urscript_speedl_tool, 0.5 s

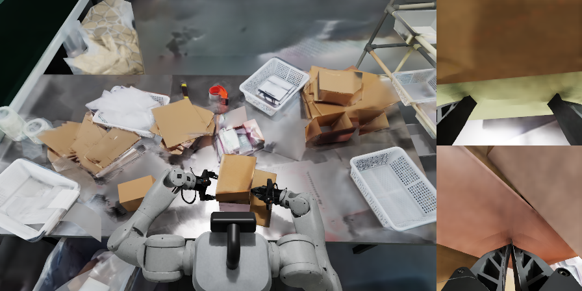R 146 1160 521, -79 43 43, 0 -70 71, 4. L -4 1163 535, 80 59 8, -8 25 -96, 82. Camera 1281, -1 83 56, 100 1 0

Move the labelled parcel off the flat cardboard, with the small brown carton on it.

speedl(in_tool([0.028, 0.005, 0.048, 0.10, 0.12, -0.06]), a=5) # right
rq_move(242) # right
speedl(in_tool([-0.028, 0.019, -0.047, 0.12, -0.06, -0.08]), a=5) # left
rq_move(0) # left
